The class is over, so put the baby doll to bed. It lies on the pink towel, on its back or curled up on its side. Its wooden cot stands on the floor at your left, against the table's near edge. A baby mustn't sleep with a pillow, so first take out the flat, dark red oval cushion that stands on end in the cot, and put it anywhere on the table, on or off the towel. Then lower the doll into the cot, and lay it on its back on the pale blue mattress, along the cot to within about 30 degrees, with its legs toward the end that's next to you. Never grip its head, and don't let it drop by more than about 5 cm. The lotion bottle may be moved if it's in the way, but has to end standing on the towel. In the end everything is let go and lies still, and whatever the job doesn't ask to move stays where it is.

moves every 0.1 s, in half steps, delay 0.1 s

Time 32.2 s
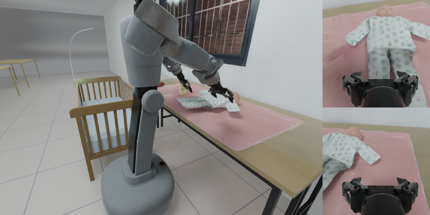C522 R592569455558571540557500418101e492488358 L557581537557582512521500402101e511466604

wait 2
L504520501503500495500
L508540501505500489500
L507564505506500487500
L513572508508500487500e528584482
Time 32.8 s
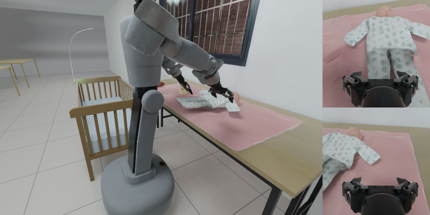C522 R592569455558571540557500418101e492488358 L559586536561578513520501402101e514470601

L509554509507500491500e508576499
L515542510
L528532510
L532534512
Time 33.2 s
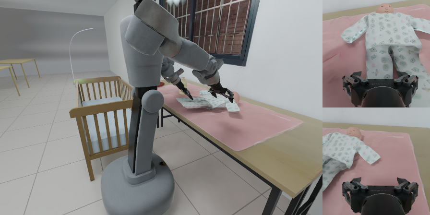C522 R592569455558571540557500418101e492488358 L562596537565574515520503402101e517482598

L530534510e493530507
L517522508e491524509
L517518508
L519518505
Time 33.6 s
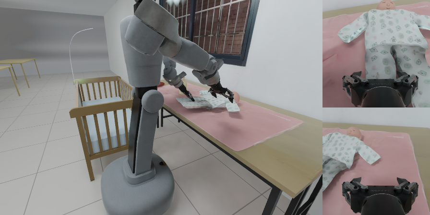C522 R592569455558571540557500418101e492488358 L566601539565574516520503402101e517486599

L521520505
L513512504
L510510501
L510512501
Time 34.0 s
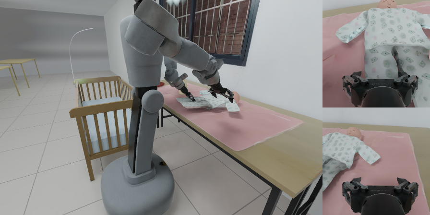C522 R592569455558571540557500418101e492488358 L569604540565574516520503402101e516488599

L510512501
L508510501
L508510501
L510512501
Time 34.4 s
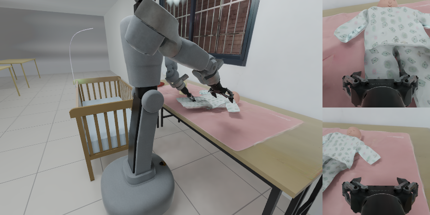C522 R592569455558571540557500418101e492488358 L570605540565574516520503402101e517489599

L508510499
L504506499500500500460
L502502498498500500460
L500502498500500500460
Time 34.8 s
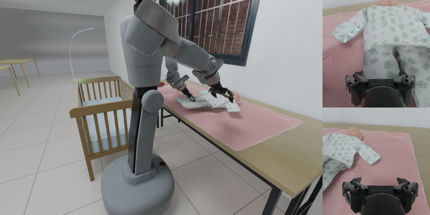C522 R592569455558571540557500418101e492488358 L571607540565574516520503402087e517490599

L500502502500500500460
L500500502500500500460
L500500502500500500460
hold
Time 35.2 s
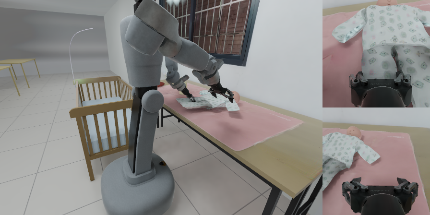C522 R592569455558571540557500418101e492488358 L571607540565574515520503402079e517490599

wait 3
L500484502
L500468502
L504438499500502500490
L507418495
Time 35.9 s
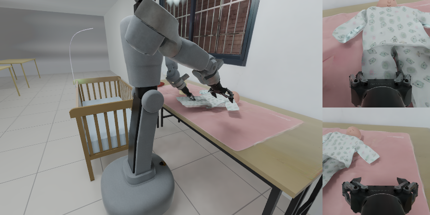C522 R592569455558571540557500418101e492488358 L571604541565575516520504402079e516487600

L515406494499504494490
L517408494499506494490
L523408493501506494490
L531406492501506492490e483434506
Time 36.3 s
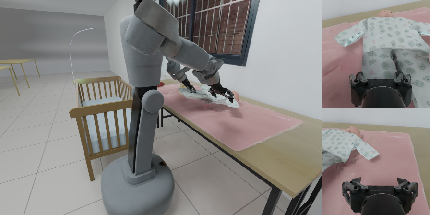C522 R592569455558571540557500418101e492488358 L572588542565574515518505402079e512476603

L535408493501506492490
L538410495501506492490
L544410496501506492490
L548412497501506492490
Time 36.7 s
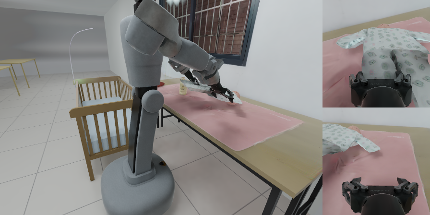C522 R592569455558571540557500418101e492488358 L577575543567573515515506401079e509465605

L550410499503504490490
L551410501503504490490
L551408503505504489490
L549408503505504489490
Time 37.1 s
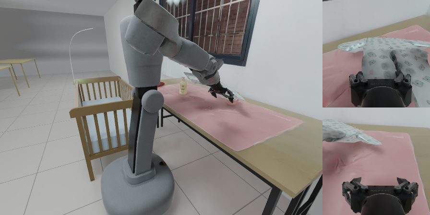C522 R592569455558571540557500418101e492488358 L585559544570570514512508401079e504456606

L547406502505504489490
L547402502505502489490
L548396499504502487490
L547396502504502487490
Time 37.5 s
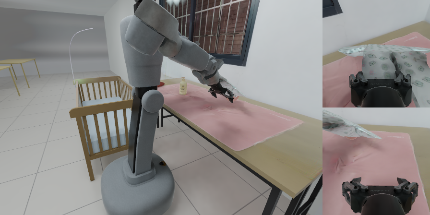C522 R592569455558571540557500418101e492488358 L591544545572568516510512401080e500449606

L532430500503502490490
L520460497499502492490
L509480495
L510482497
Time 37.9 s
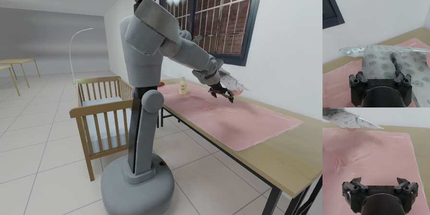C522 R592569455558571540557500418101e492488358 L595536546574565516509513401080e498445605

L509482495
L509482495
L509482495
L508488497
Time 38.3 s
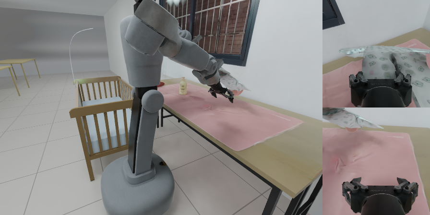C522 R592569455558571540557500418101e492488358 L596535545575565515509513401080e497445606

L504494499
hold
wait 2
L502496502e500500500
L502494512500496498490e495504507
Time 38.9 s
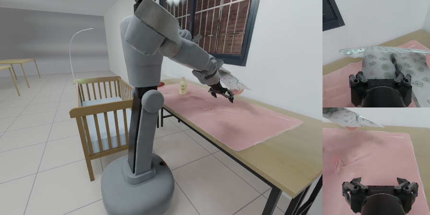C522 R592569455558571540557500418101e492488358 L596533545575564515509513401080e497444606

L502490530498492498490e484510518
L503488548496490499490e470516530
L500486561494488497490e459522538
L498482575491486495490e448528545
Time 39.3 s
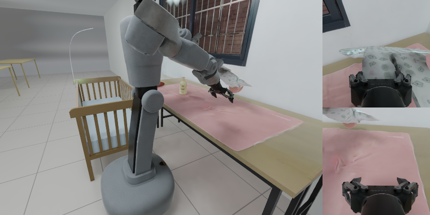C522 R592569455558571540557500418101e492488358 L597530552576563518515510402080e493446610

L494480590491484495490e438532549
L486482601491480495490e428538550
L479482614489478495490e418544550
L471482627489476495490e406550549
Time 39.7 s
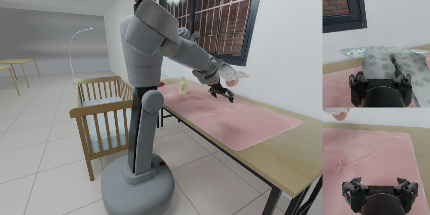C522 R592569455558571540557500418101e492488358 L596525572576561524528503404080e479453619

L461484643491474493490e395554543
L448486652491470493490e386558536
L429492661491468493490e377560527
L414498665491466495490e369562516
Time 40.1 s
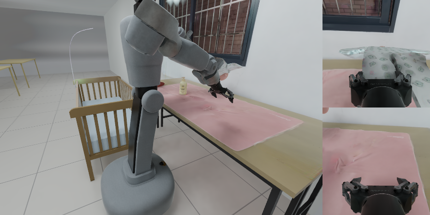C522 R592569455558571540557500418101e492488358 L589521599573559534545496411080e460462627

L394502670491464495490e363564503
L376508668494462497490e359564487
L354514669495460497490e357564473
L334520658496460499490e357562457
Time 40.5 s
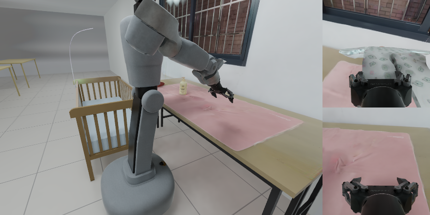C522 R592569455558571540557500418101e492488358 L564521640563558552569489429080e429477627

L314526648496460501490e359558441
L296526635496458501490e362552424
L282530617496456503490e371550411
L269532596499456504490e381544399
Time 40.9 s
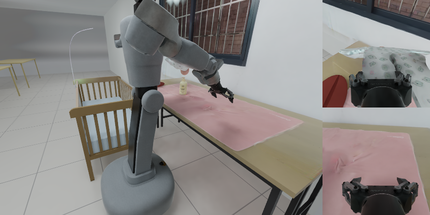C522 R592569455558571540557500418101e492488358 L524526672543559568588487454080e400488613

L258530575499456506490e390536386
L251532552497458508490e400530376
L248530528497458510490e414524370
L249524506500458512490e427516367
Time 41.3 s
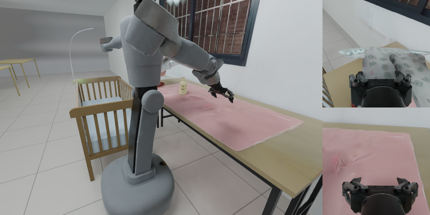C522 R592569455558571540557500418101e492488358 L472532688516561577599491486080e378496590

L254520485498460514490e441510365
L263516466498462514490e454504367
L275510448498462514490e466500369
L289506434496464515490e477496374
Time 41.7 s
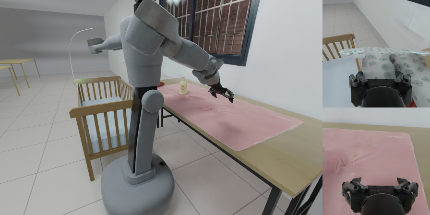C522 R592569455558571540557500418101e492488358 L420536685486562577599500517080e367499562

L310500425496468515490e486492383
L327494419496470515490e495490390
L345490414496472513490e500488399
L370490417496476513490e506486410
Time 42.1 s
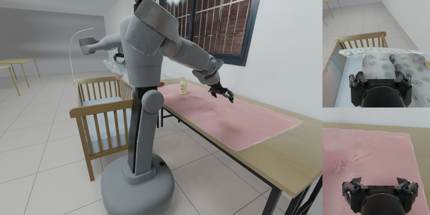C522 R592569455558571540557500418101e492488358 L379536670462562569591509541080e364499539

L390488422496480513490e508486422
L412486431495484511490e509488436
L432486445497488508490e509488450
L454486460499492508490e507488465
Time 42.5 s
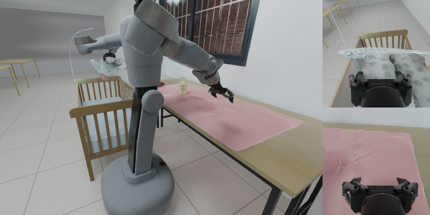C522 R592569455558571540557500418101e492488358 L358536656450561561583515553080e366498525

L477490477499496506490e504490481
L499492492e499490494
L506494499
L506494499
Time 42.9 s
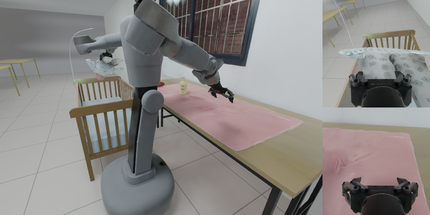C522 R592569455558571540557500418101e492488358 L351534651445560558580518557080e367497520

L504494499
L504494499
L506494499
L504496499
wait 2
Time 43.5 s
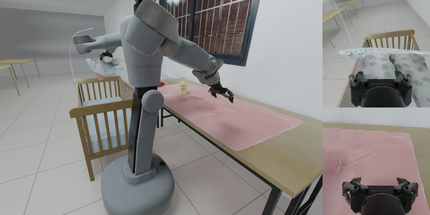C522 R592569455558571540557500418101e492488358 L352534651445559559580518557080e367497520

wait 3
L491522505500502498490
L477542511
L465564509499502494490e497470494
L459570510e495454495
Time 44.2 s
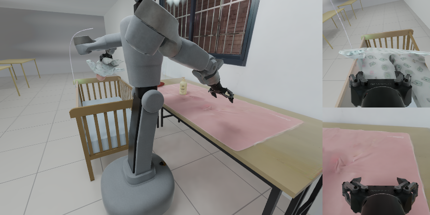C522 R592569455558571540557500418101e492488358 L351537653446559560582518555080e367498519

L455566508498502498490
L464548505
L471550508499500496490e495478509
L467558513501502496490e494476515
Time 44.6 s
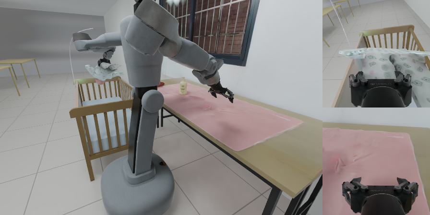C522 R592569455558571540557500418101e492488358 L344549654449561561583517553080e366493519

L459568512499502496490
L464550505
L469550508500500498490
L472558516502502498490e495506521
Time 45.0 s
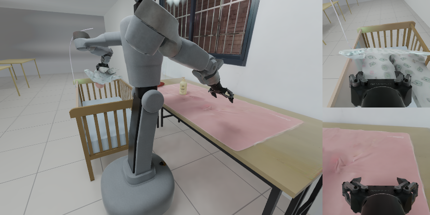C522 R592569455558571540557500418101e492488358 L338560657452562562584514552080e365491521

L470572514501502494490e495510525
L473552508
L471550508
L476560515502500498490
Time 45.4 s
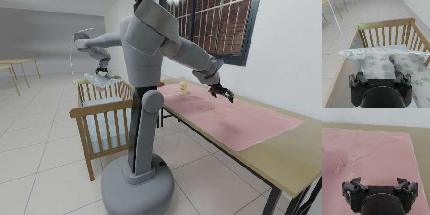C522 R592569455558571540557500418101e492488358 L334570659455563563586512550080e365492524

L480576517
L481554509499500496490
L479552511e498510527
L482562517504500497490e498516533
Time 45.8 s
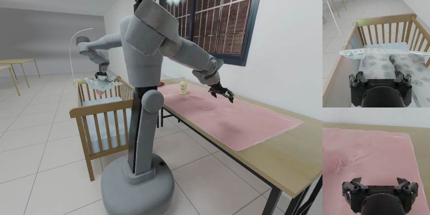C522 R592569455558571540557500418101e492488358 L330583662456564563586511549080e365498529

L486576516
L487556508499500496490
L485554510
L486562516
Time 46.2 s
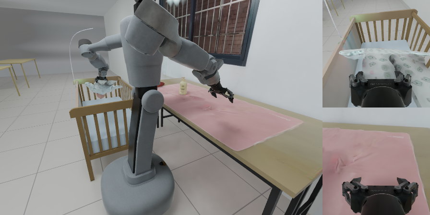C522 R592569455558571540557500418101e492488358 L327594664458564564587509548080e365503535

L492578517501500496490
L491556511
L491552505
L494562503504500497490
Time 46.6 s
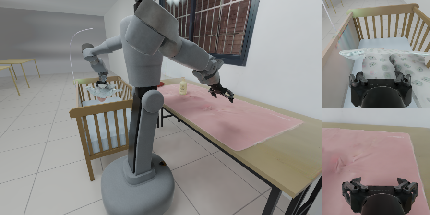C522 R592569455558571540557500418101e492488358 L326606667459565564587508548080e367510540

L502580502
L500556500
L504546485500498498490
L515548474
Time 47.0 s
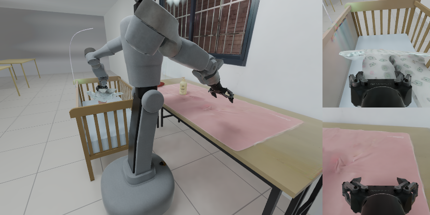C522 R592569455558571540557500418101e492488358 L326618666460565565588506548080e369516543

L527564462501500494490
L518548471
L516538470
L523538465502500498490
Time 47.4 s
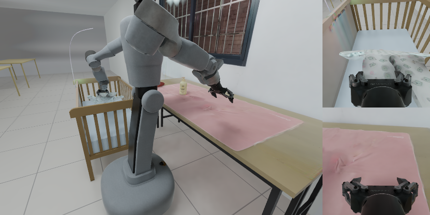C522 R592569455558571540557500418101e492488358 L329628660461566565588505548080e371520540

L536554451
L529542464499500494490
L533546461499500494490
L537552459499500494490
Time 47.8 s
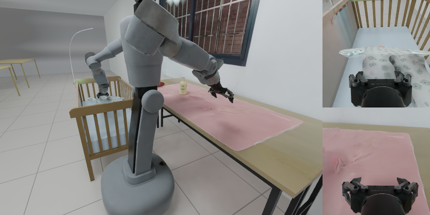C522 R592569455558571540557500418101e492488358 L331634653461566565587504548080e373523536

L545566447497500492490e508512487
L537550463497502494490e502504498
L536548467497502494490
L535556463497502494490
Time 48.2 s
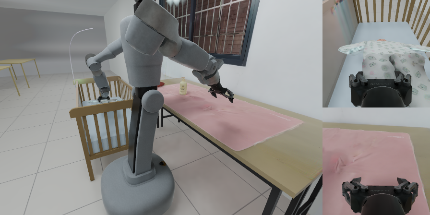C522 R592569455558571540557500418101e492488358 L336643644462566564587503549080e374525533

L542570452497502492490
L536554465497502494490
L534552469497502494490e506510511
L534560467495502495490e506514517
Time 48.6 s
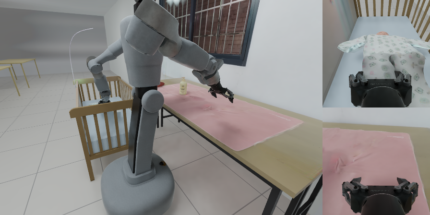C522 R592569455558571540557500418101e492488358 L340651638463568564587502549080e377529531

L538574456493502495490
L532556469495502497490
L532556469495502495490
L532564467493502495490e515522518
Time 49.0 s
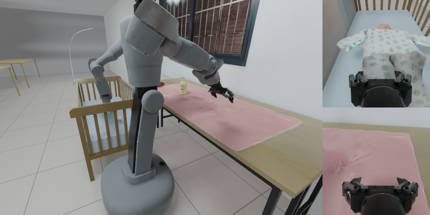C522 R592569455558571540557500418101e492488358 L343661631464570562587502549080e379533533

L537578461491500493490e517528524
L528558470493502495490
L525556474493502495490
L526562472489502493490
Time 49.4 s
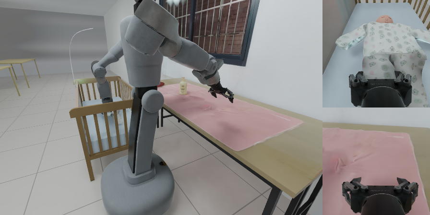C522 R592569455558571540557500418101e492488358 L346671627465572560587501549080e382537536

L528564470489502491490
L525552474491502493490
L521540479493502495490
L522536483493502495490e507508521
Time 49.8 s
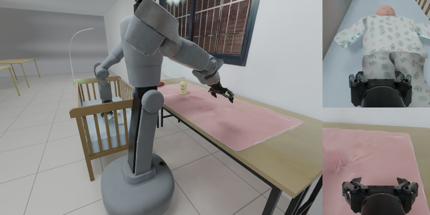C522 R592569455558571540557500418101e492488358 L348679624467575557587501549080e385541538

L520536485491502495490e505508524
L520534485491502495490
L520530487493502495490
L521528489495502495490
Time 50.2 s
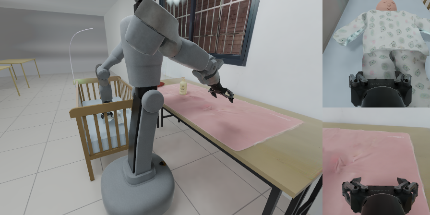C522 R592569455558571540557500418101e492488358 L348683622468577555587501549080e386542541

L521528491495502495490
L521526491493502495490
L523526493493502495490
L522520495
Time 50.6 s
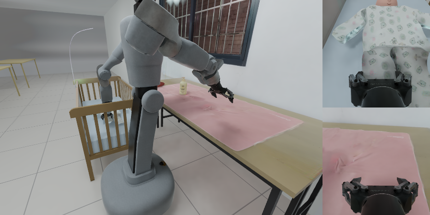C522 R592569455558571540557500418101e492488358 L348686621469579554587501548081e387544542

L522516495
L522512497
L522512497
L522512497
L522512497
L522512497
L522512497
L522512497
L522512497497500496522
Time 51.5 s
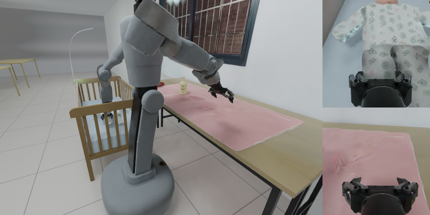C522 R592569455558571540557500418101e492488358 L348687621469579553587501548081e388544543

L520512497498500498522
L518510498500502498519
L506504499500500498507
L493500495
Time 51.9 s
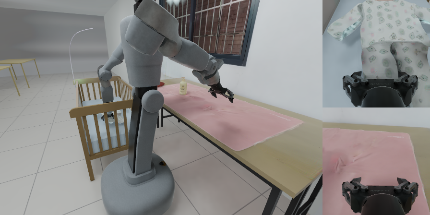C522 R592569455558571540557500418101e492488358 L352688621471580553588500548101e388545543

L491500495
L492498499
L495488497
L499478494
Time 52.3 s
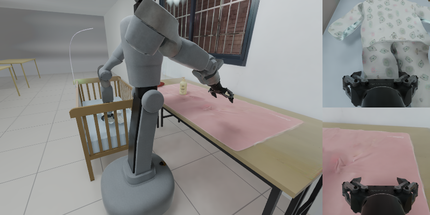C522 R592569455558571540557500418101e492488358 L352688620471580552588500548101e388544543

L507464489
L512456486
L513438490
L513426494
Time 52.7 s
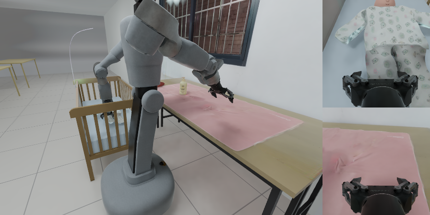C522 R592569455558571540557500418101e492488358 L351680618470580552587501549101e382537538

L512410502
L511400509e448408487
L508392513e449400495
L510392513
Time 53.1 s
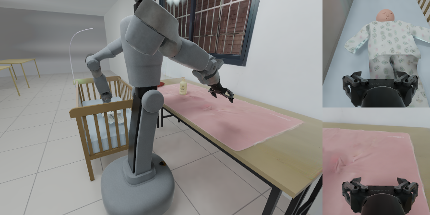C522 R592569455558571540557500418101e492488358 L350662618470580552587501549101e372521532

L512394513
L510394513
L509438505
L510480503e493476507
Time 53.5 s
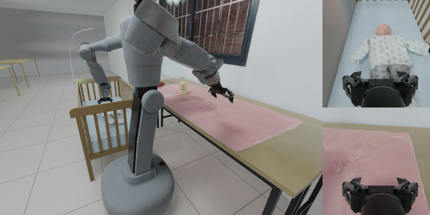C522 R592569455558571540557500418101e492488358 L350643620470580552587501549101e366505530

L510502497e497494510
hold
hold
L504502499
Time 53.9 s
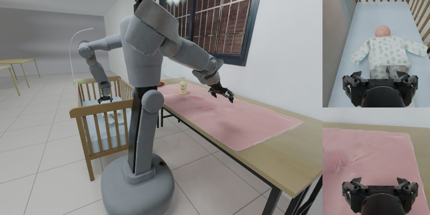C522 R592569455558571540557500418101e492488358 L351641620470580552587501549101e365502531

hold
hold
hold
hold
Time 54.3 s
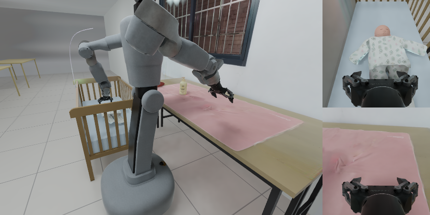C522 R592569455558571540557500418101e492488358 L351641620471580552588500548101e365502531

hold
hold
hold
hold
